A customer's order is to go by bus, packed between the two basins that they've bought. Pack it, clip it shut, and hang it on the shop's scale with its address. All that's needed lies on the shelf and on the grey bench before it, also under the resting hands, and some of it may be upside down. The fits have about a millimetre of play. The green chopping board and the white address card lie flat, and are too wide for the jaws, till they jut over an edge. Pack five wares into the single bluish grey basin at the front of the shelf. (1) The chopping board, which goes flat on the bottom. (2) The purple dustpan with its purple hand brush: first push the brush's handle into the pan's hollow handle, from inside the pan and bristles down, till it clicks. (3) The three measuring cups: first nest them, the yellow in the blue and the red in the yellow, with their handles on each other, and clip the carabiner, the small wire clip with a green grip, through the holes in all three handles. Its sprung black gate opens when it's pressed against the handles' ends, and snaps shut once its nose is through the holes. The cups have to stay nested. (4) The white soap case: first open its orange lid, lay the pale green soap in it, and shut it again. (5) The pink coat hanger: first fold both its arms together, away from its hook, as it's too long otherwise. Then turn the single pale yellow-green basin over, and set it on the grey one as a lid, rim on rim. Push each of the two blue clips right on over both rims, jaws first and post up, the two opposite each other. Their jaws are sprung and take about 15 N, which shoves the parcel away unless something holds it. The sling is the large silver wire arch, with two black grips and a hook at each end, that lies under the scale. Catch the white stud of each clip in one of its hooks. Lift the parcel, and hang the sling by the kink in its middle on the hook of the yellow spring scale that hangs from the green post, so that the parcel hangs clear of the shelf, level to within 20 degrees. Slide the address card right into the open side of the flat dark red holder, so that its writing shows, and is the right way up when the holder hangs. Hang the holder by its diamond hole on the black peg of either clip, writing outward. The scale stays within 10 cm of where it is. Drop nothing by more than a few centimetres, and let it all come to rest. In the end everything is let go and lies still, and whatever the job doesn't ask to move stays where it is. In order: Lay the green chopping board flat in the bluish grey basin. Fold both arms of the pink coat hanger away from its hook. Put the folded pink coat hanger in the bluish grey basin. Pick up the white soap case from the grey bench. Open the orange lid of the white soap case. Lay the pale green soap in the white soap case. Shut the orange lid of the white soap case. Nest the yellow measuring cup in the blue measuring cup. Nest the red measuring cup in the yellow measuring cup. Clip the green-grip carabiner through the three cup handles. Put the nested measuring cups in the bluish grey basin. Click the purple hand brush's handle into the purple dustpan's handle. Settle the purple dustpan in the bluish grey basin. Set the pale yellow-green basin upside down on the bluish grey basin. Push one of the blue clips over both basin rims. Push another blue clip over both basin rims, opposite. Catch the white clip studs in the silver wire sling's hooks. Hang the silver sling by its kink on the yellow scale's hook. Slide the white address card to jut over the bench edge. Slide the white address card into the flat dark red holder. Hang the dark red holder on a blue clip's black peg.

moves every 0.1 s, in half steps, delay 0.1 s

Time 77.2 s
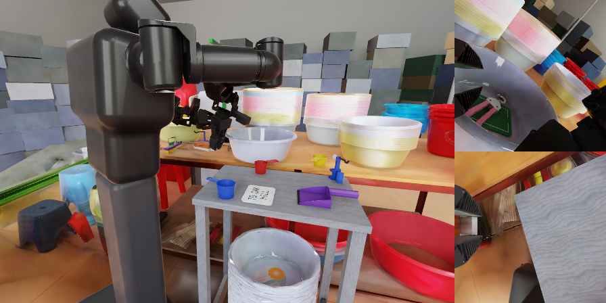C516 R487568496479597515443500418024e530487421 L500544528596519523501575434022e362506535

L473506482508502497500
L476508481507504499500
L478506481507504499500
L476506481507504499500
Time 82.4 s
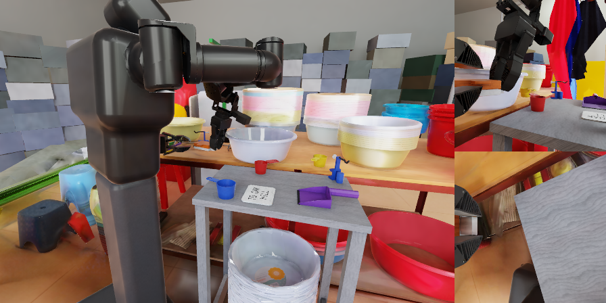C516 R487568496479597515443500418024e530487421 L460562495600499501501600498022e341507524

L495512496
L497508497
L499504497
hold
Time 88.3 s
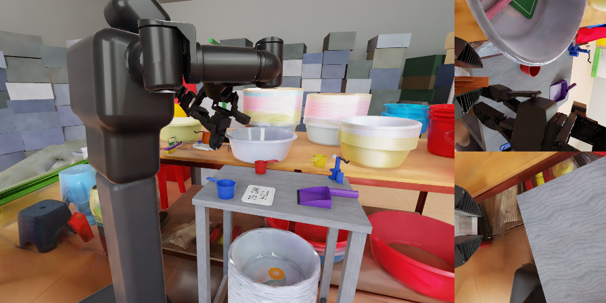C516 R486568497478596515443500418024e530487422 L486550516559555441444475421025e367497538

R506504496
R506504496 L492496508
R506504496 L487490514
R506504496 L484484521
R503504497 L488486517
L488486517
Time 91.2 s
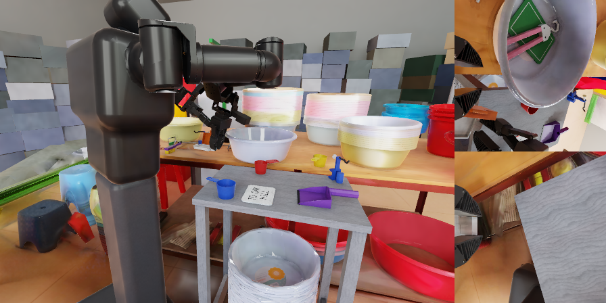C516 R487568497479597515443500418024e530487422 L482549535571561465476474407030e359494536

L500516511499486506500
L500516511500486504508
L502518516500482504507
L499520517499480506506
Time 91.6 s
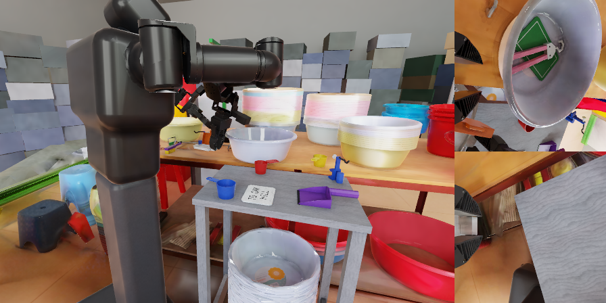C516 R487568497479597515443500418024e530487422 L483552539573564475490474404037e359494536

L500516511499486506500
L500516511499486506508
L502520516499482506507
L502522516499482506506
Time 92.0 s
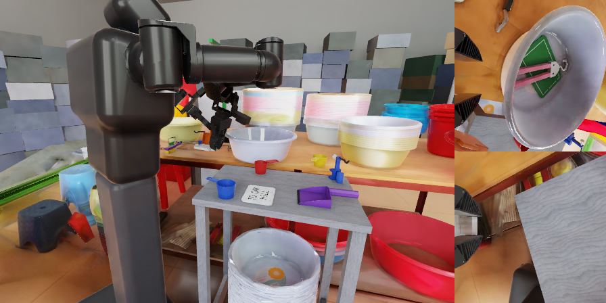C516 R487568497479597515443500418024e530487422 L483555543573567485504474403044e359494536

L501518512500486504500
L501516512500486504508
L502518516499482506507
L502520516499480506506
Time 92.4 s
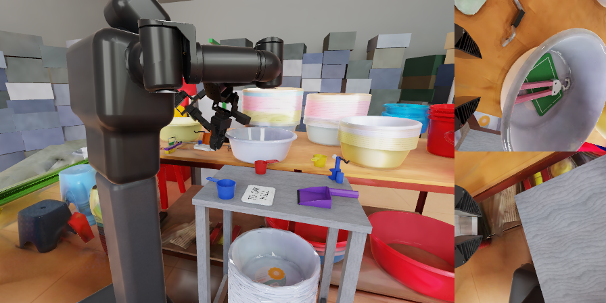C516 R487568497479597515443500418024e530487422 L483559547571570495517476405051e360495536

L501516512500486504500
L502516510500486504508
L502520516499480506508
L501522518499480508506
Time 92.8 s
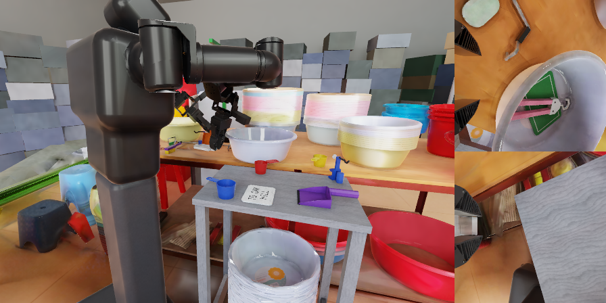C516 R487568497479597515443500418024e530487422 L483562551568573505531477408058e361496537

L501516512498488505500
L501516512500486504506
L499522517501480507505
L501524513499478508500
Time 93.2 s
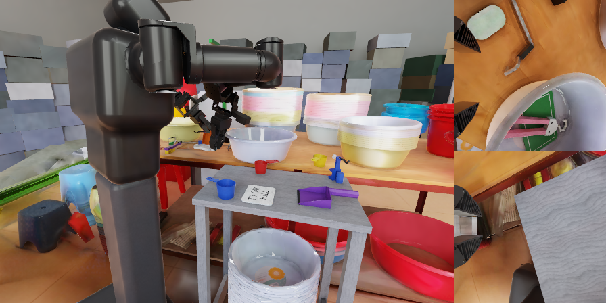C516 R487568497479597515443500418024e530487422 L483564556564576514544480412064e364497537

L500516509498486505500
L500516509499488506500
L498520519501480507500
L500522515499478506500
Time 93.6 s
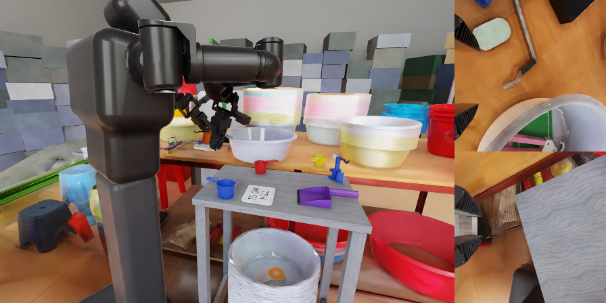C516 R487568497479597515443500418024e530487422 L483567560558578523556483419064e367499538

L497524516499478508500
L499522517500478511500
L500522515500478509500
L501516507498488504500
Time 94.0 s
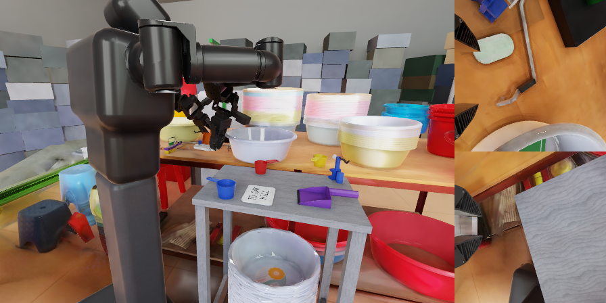C516 R487568497479597515443500418024e530487422 L482570565548581533570487430064e371501538

L498516505498490505500
L497514512499484506500
L500516509499484506500
L497516507499486506500
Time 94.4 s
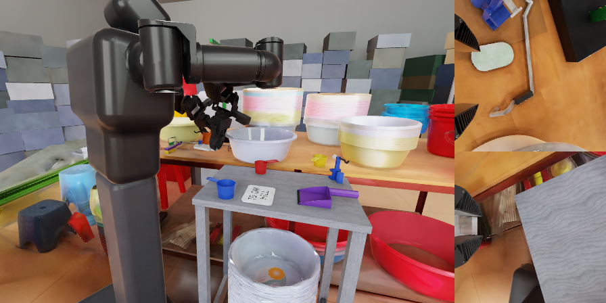C516 R487568497479597515443500418024e530487422 L482572567541583537577490437064e374502539

L498512504498490504500
L499512502498490504500
L498512505500488504500
L500512504500490504500
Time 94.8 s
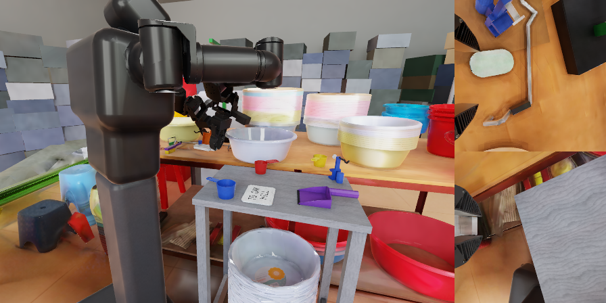C516 R487568497479597515443500418024e530487422 L482573569535584541583492444064e377503539

L498512504498490504500
L498512504498490504500
L498512504498492504500
L499510502498494504500
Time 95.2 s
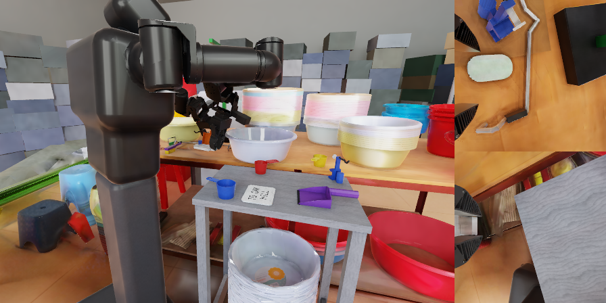C516 R487568497479597515443500418024e530487422 L481575571530585543586494450064e379504539

L497510503498492504500
L499510502498492504500
L499510502500492504500
L499508502501492503500
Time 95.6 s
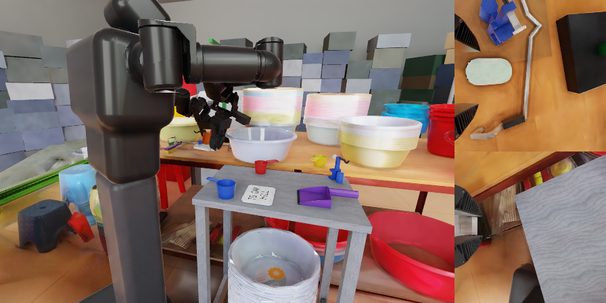C516 R487568497479597515443500418024e530487422 L481575572526586545589497455064e382505539

L497510501499492502500
L497512503498492504500
L499510502498492504500
L499510502498490504500
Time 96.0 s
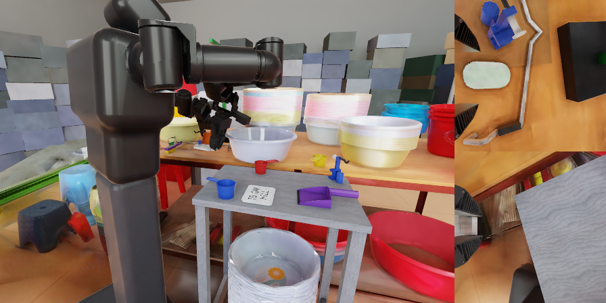C516 R487568497479597515443500418024e530487422 L480576573521586546592499460064e384506539

L497508501498494504500
L499506497
L499504497
L502504496
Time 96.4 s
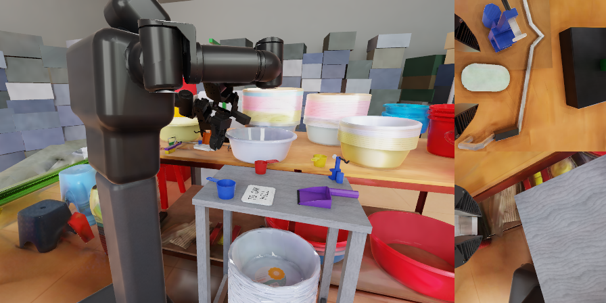C516 R487568497479597515443500418024e530487422 L480577573519587546593500463064e385506538

L502504496
L500504496
L500504496
L500504496
L500504496
L500504496
L499504497
L501502498
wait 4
L502512505
L504522511
L502528514
L502528514500502500500
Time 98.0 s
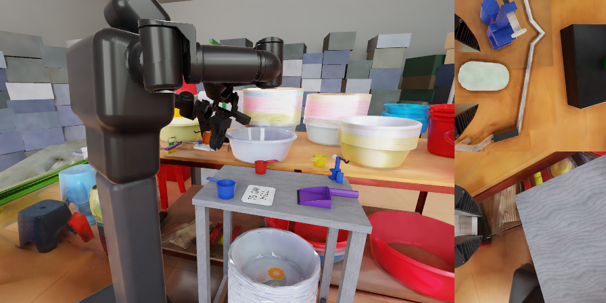C516 R487568497479597515443500418024e530487422 L481581575519587546593500463064e387507538

L500520509
L500520509
L506522511
L501518507
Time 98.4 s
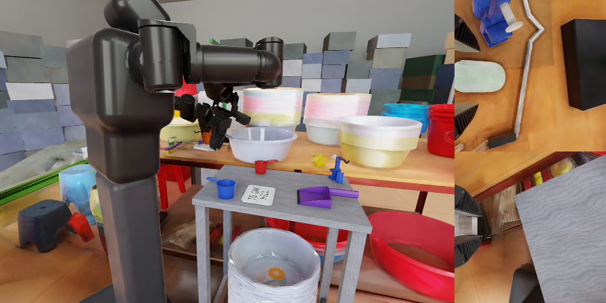C516 R487568497479597515443500418024e530487422 L482585578520587546593499462064e388508538

L501516507
L502520510
L500518509
L500510504500500500460
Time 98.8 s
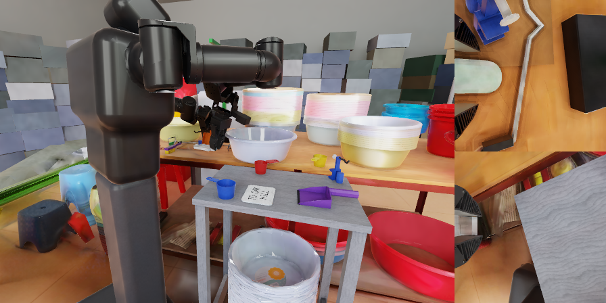C516 R487568497479597515443500418024e530487422 L482588579519587546593499462064e390509537

L500504500500502500460
L500502500500502500460
L497502501500500500460
L497502501500500500460
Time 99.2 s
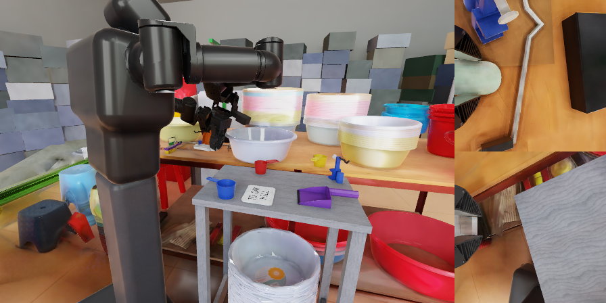C516 R487568497479597515443500418024e530487422 L483588579520586546592499462045e390510537

L498502499500500500460
L498490499
L498478499
L500468504
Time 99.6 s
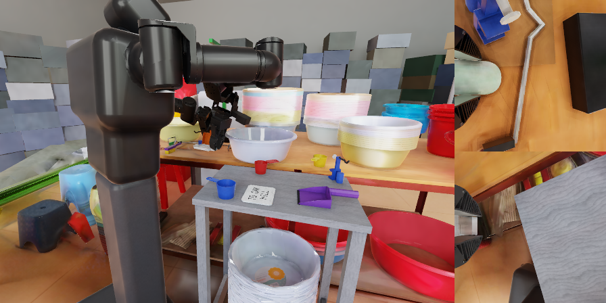C516 R487568497479597515443500418024e530487422 L482587578519587546592500462045e390509537

L502470505
L500472504
L501470503
L503464503
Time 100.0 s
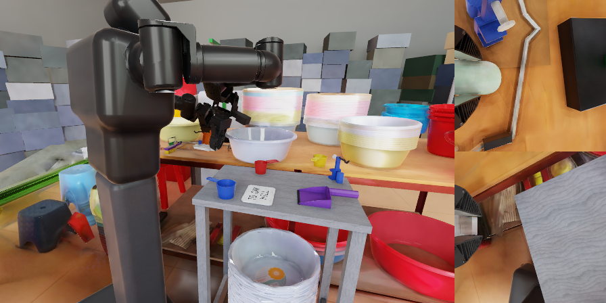C516 R487568497479597515443500418024e530487422 L482582579519587546592500462045e389507538

L503470503
L500484504
L500492504
L499494502
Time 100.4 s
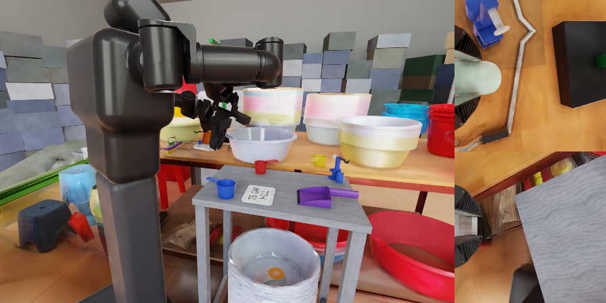C516 R487568497479597515443500418024e530487422 L482579579520587546592499462045e388506538

L501494503
L501496503
L500496504
L500494504
L500494504
L501496503
L500496504
L501496503
L501496503
L501496503
L498488495503508499490
L494482484503518499490
L494478480501522498490
L494482484501516498490
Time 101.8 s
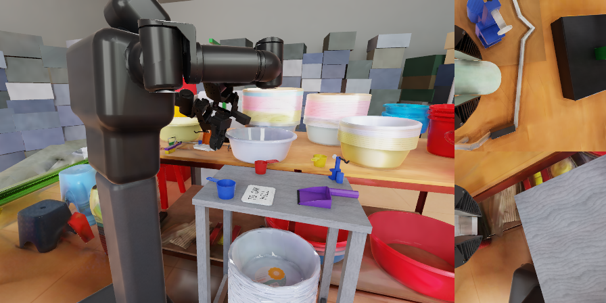C516 R487568497479597515443500418024e530487422 L482577576525586544588499452045e385505539

L494482484503516499490
L494482480503520499490
L494480480502520496490
L492482483501516498490
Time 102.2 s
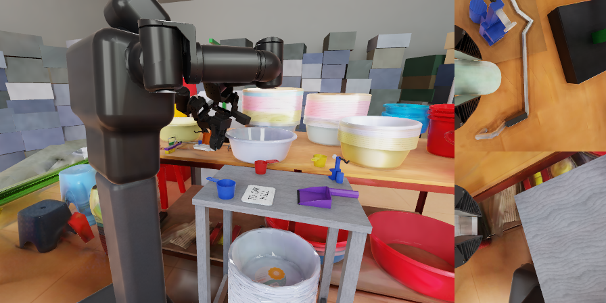C516 R487568497479597515443500418024e530487422 L480574572532586541581499441045e380502539

L492482483503516499490
L495480481503520497490
L493480477501520498490
L492480479501518498490
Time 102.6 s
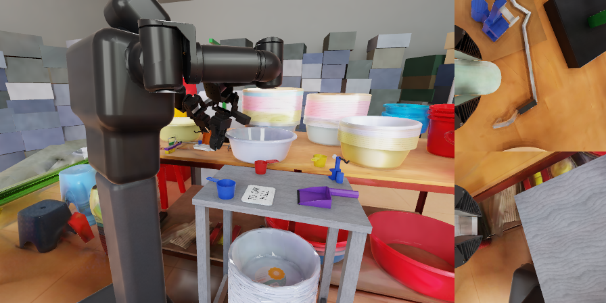C516 R487568497479597515443500418024e530487422 L479571567537585537572499431045e375500539

L493478482503518497490
L493480482503518497490
L494478480503518499490
L492478479503516499490
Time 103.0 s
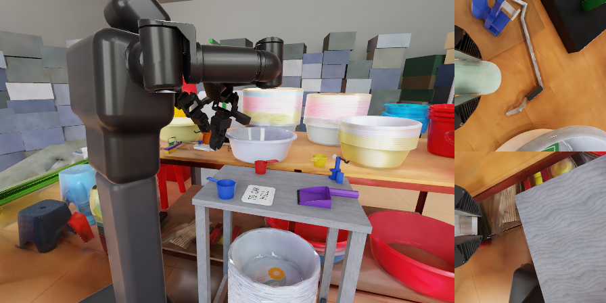C516 R487568497479597515443500418024e530487422 L477568562543584533562499422045e370498539

L497484488502510496490
L495486487501512498490
L493484482503516499490
L494478480503516497490
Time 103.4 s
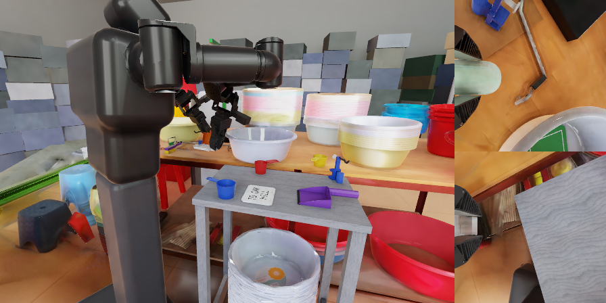C516 R487568497479597515443500418024e530487422 L476565559547583529554499416045e367497538

L493480477501516498490
L494484484501512498490
L495482487503512499490
L493482482503516499490
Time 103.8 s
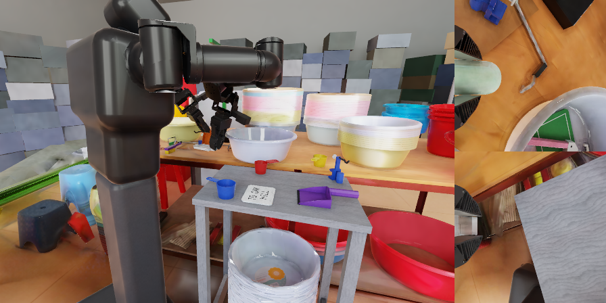C516 R487568497479597515443500418024e530487422 L475563554550583525545499411045e364495538

L494478480503516497490
L492480479503516499490
L495484482503514499490
L494482484503512499490
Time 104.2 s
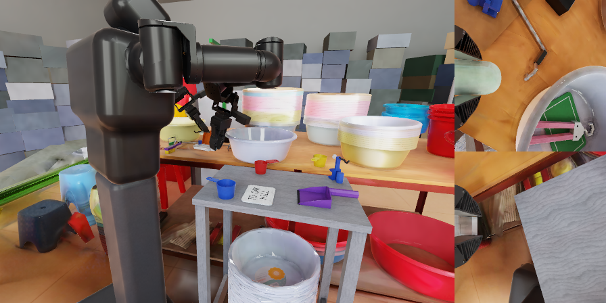C516 R487568497479597515443500418024e530487422 L473559550553582520534500406045e361494537

L491482481503514499490
L494480480503516497490
L492480479503516499490
L493482482503514499490
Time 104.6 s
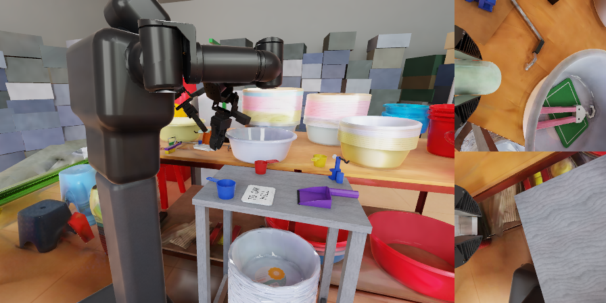C516 R487568497479597515443500418024e530487422 L472557545556582514524501403045e359492536

L495482482503512499490
L494482478503514499490
L494480478503516499490
L492482479503516499490
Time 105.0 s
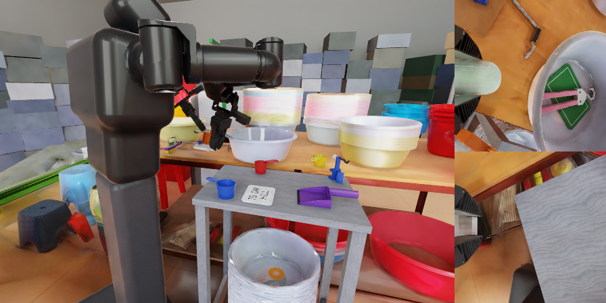C516 R487568497479597515443500418024e530487422 L470553540557582509513502401045e357491536

L493482482503514499490
L494484480503512499490
L497482477503514499490
L495484476503516499490
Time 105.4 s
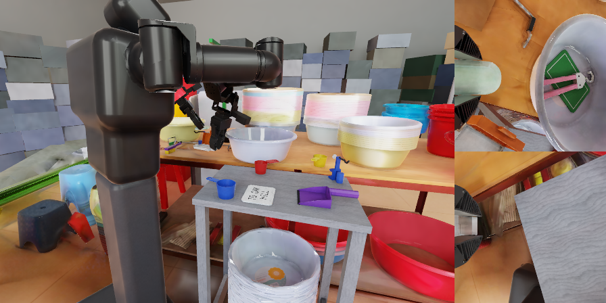C516 R487568497479597515443500418024e530487422 L469551535558581504503503400045e355490535

L494482478503516497490
L493486477503514499490
L495488476504514500490
L498488475504514500490
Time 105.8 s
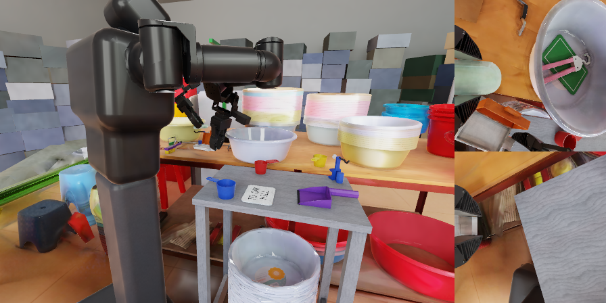C516 R487568497479597515443500418024e530487422 L468548530559581499492505400045e354489535

L496488474502514501490
L496490474502516501490
L500490476504514500490
L501494474504514500490
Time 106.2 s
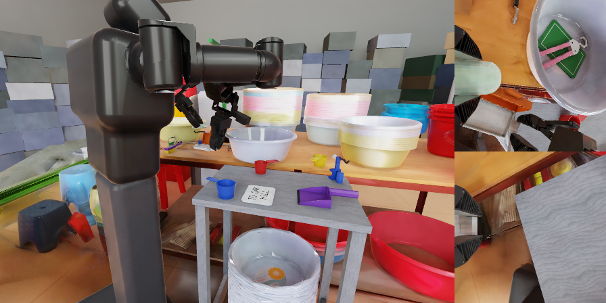C516 R487568497479597515443500418024e530487422 L467547525558581495482507402045e354488535

L502496470504516500490
L502498470504516502490
L502498470504516502490
L502498470504514502490
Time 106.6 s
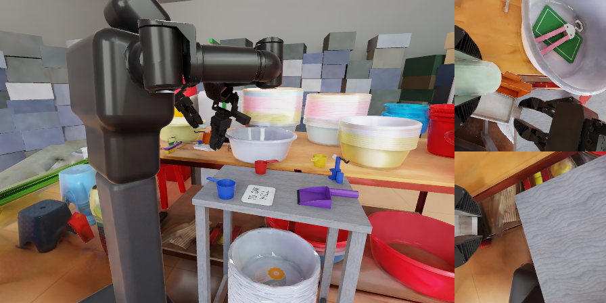C516 R487568497479597515443500418024e530487422 L468547519556582490470509405045e356488535

L504502471502514501490
L508506473502514501490
L508508473504514502490
L506510472504514502490
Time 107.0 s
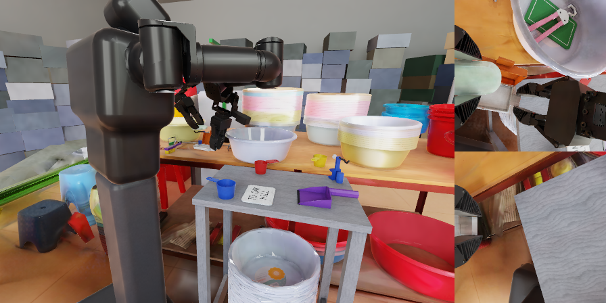C516 R487568497479597515443500418024e530487422 L469547514555583486461511408045e359488536

L505510474503512503490
L504510476501510503490
L503506484502506501490
L501508487502506501490
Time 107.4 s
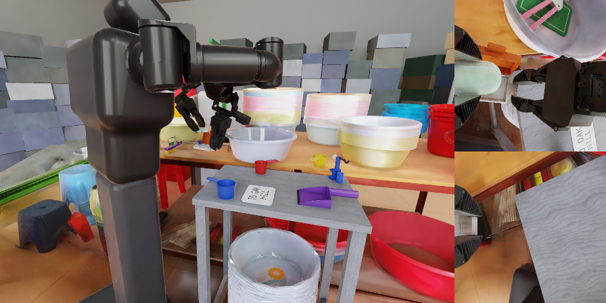C516 R487568497479597515443500418024e530487422 L470549510553583485455512411045e362489538

L503510484501508503490
L503510484501506503490
L504508486502506501490
L503508488
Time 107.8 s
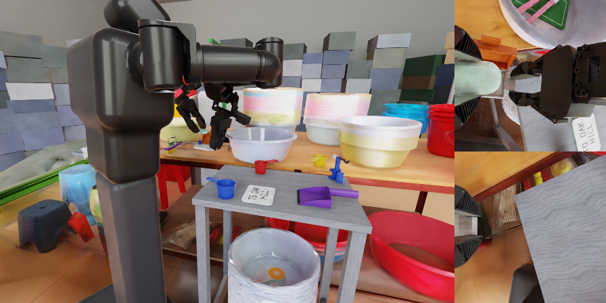C516 R487568497479597515443500418024e530487422 L471550507551584483451513414045e364489538

L503508488499506502490
L503508488499506502490
L504506491
L503506493502504501490
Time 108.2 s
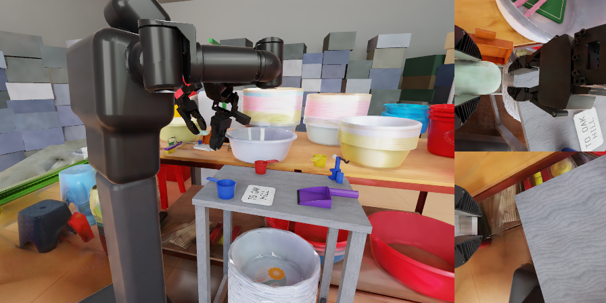C516 R487568497479597515443500418024e530487422 L472551505550585482449512415045e366489539

L501506492
L501506492
L501506492499504502490
L501506492
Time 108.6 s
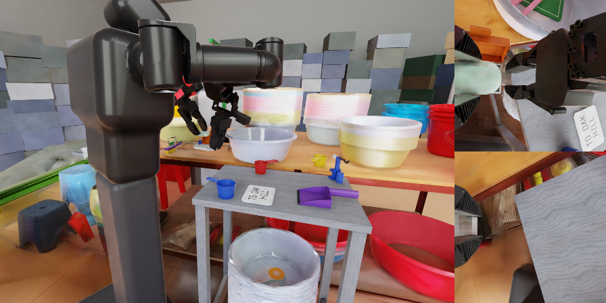C516 R487568497479597515443500418024e530487422 L472552504549585481446513417045e368490539

L501506494502502501490
L501506494502504501490
L500506491
L501506492
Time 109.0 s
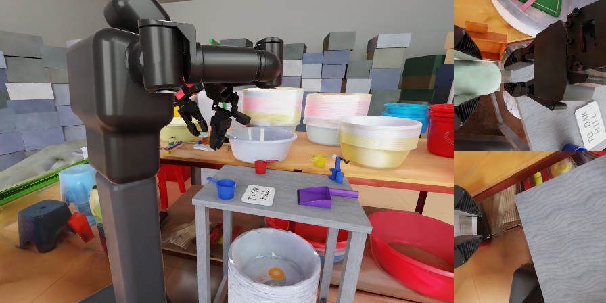C516 R487568497479597515443500418024e530487422 L473553503549585481445513418045e369490539

L501506492500504500490
L501504494
L500502496
L500502496
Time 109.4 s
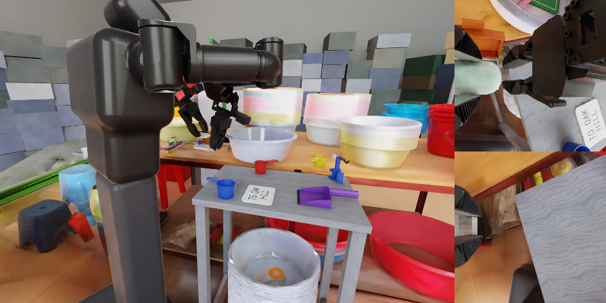C516 R487568497479597515443500418024e530487422 L473554502548585480444513418045e369490539

L500502496
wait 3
L501512503
L504522506
L503530508
L503530508
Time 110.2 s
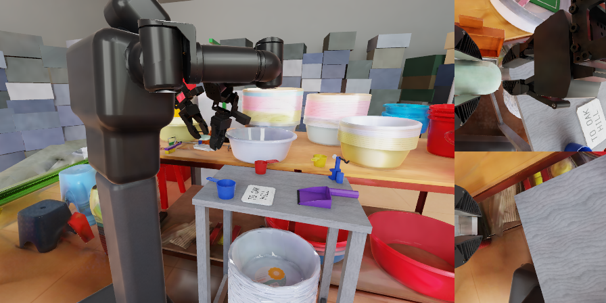C516 R487568497479597515443500418024e530487422 L474557503549585480443514419045e370492539

L503528508
L503528508
L503528508
L502528505
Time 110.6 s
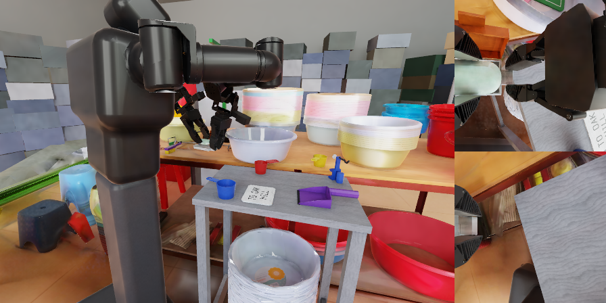C516 R487568497479597515443500418024e530487422 L475563504549585480443514419045e370494539

L501524503
L499520502
L501510503498498499514
L499506502500498500508
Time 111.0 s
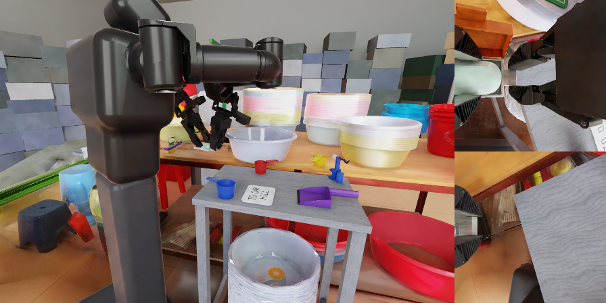C516 R487568496479597515443500418024e530487422 L476566504549585480443513419045e370495539

L497504501500500500506
L498502504
L498500504
L498500504
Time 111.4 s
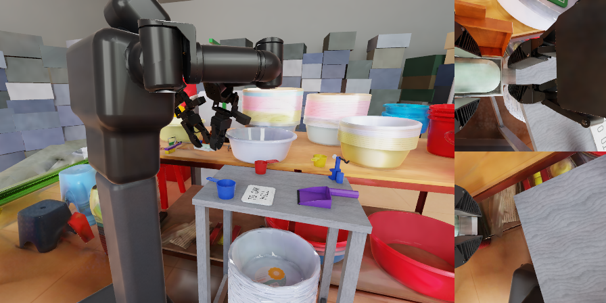C516 R487568497479597515443500418024e530487422 L475566504549585480443513419051e370495539

L498500504
L497490503
L496478500
L496468498
L498470499
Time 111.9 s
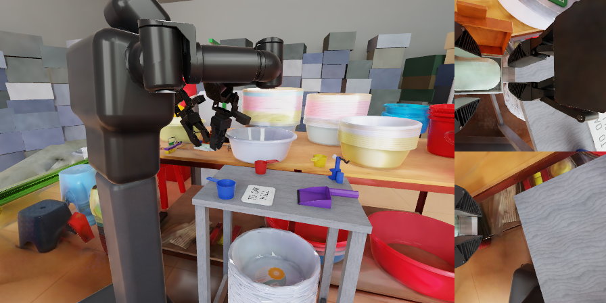C516 R487568497479597515443500418024e530487422 L474563503549585479443512419051e369494539

L499472502
L499470502
L499468502
L497466501
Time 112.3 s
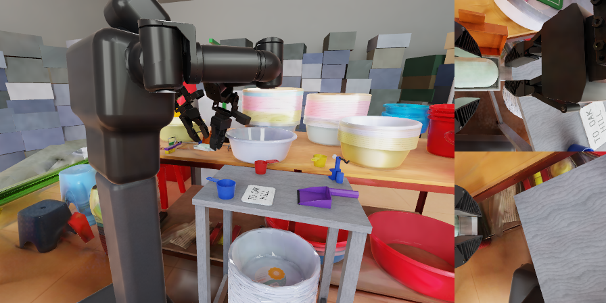C516 R487568497479597515443500418024e530487422 L474558502549585479443512419051e369492539

L497468501
L499470502
L501482503
L503492503
